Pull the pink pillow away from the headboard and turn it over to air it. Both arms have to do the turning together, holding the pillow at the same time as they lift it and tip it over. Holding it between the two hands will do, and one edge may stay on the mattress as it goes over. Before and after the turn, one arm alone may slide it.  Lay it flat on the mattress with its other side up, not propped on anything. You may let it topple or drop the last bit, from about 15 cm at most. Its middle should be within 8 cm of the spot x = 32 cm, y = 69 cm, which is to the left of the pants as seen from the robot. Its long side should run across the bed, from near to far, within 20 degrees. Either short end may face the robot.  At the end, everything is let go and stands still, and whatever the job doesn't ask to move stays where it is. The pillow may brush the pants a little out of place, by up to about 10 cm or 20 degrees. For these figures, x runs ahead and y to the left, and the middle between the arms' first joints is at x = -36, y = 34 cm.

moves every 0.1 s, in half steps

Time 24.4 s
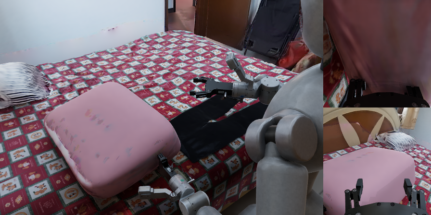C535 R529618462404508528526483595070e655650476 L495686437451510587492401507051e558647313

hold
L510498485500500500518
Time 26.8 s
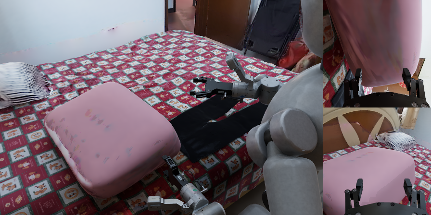C535 R529618462404508528526483595070e655649477 L504678422451510587493401507068e564633301

hold
hold
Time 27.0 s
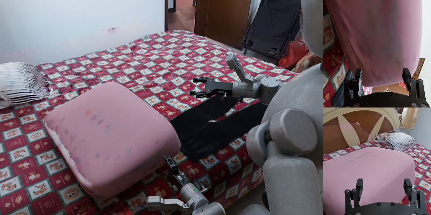C535 R529618462404508528526483595070e655649477 L504678422451510587493401507068e564633301

hold
hold
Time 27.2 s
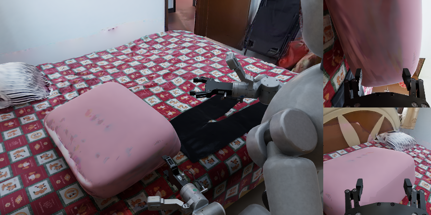C535 R529618462404508528526483595070e655649477 L504678422451510587493401507068e564633301

hold
hold
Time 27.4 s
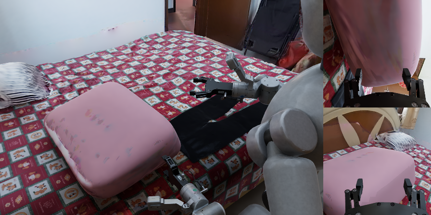C535 R529618462404508528526483595070e655649477 L504678422451510587493401507068e564633301

done
